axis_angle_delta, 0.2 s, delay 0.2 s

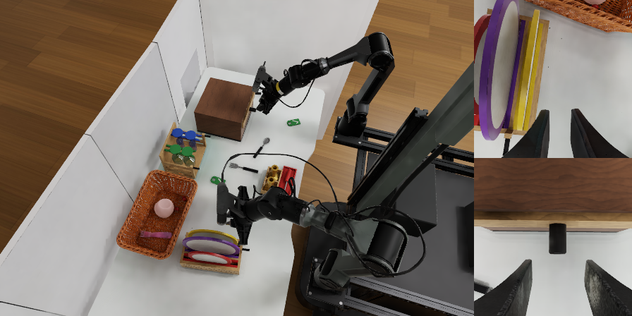R 360 -254 145, 50 0 -87, 1 -100 0, 37. L 321 259 209, 48 1 -88, 29 -95 15, 17. Camera 206 568 1107, 15 -50 -85, -96 -29 0

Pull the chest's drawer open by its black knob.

right position: 0.0 0.0 0.0; gripper: 3.6
left position: 0.4 -5.5 -2.7; rotation: -0.60 0.67 0.44 14.4; gripper: 1.7
